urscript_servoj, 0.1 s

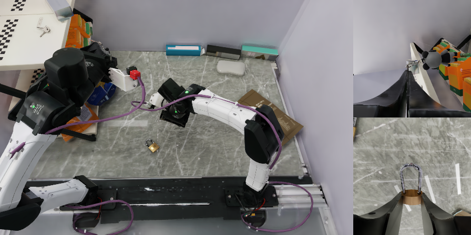R joints 48 105 84 -51 3 -26, 282 -35 111, 27 20 -94, 93 -31 20, 29. L joints -37 62 92 -41 -18 87, 293 202 486, 94 -30 -17, -17 5 -98, 1. Camera -202 26 943, 51 -5 -86, -3 -100 4
servoj([0.8300, 1.8272, 1.4710, -0.8848, 0.0593, -0.4512]) # right
rq_move(171) # right
servoj([-0.6381, 1.0890, 1.5972, -0.7085, -0.3166, 1.5107]) # left
rq_move(252) # left

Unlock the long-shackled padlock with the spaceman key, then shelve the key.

servoj([0.8706, 1.6753, 1.2502, -0.5663, 0.2132, -0.6394]) # right
rq_move(255) # right
servoj([-0.4853, 1.2689, 1.9772, -0.9256, -0.2898, 1.5226]) # left
rq_move(255) # left
